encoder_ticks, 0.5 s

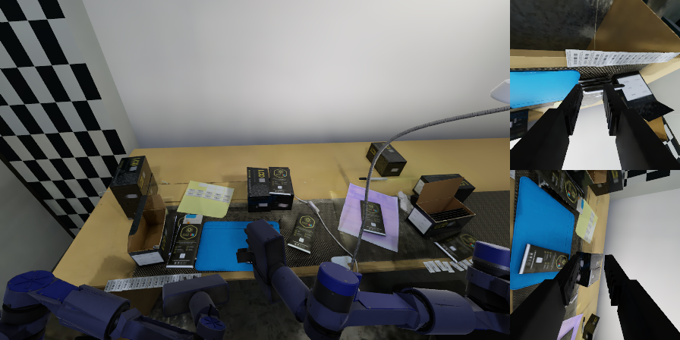R joints -24 83 12 -113 -7 80 -23, 501 15 244, 81 40 -42, 40 14 91, 24. L joints 16 85 15 -102 -22 115 68, 459 191 80, 60 40 -69, -32 91 26, 20. Base. Camera 170 0 744, 77 0 -64, 1 -100 1
1770,2991,2180,761,1970,2957,1785,24,2227,3012,2216,893,1803,3357,2825,20,0,0,2048

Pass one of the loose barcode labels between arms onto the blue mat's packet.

1770,2991,2180,761,1970,2957,1785,24,2182,3095,2533,929,1862,3379,2989,20,0,0,2048
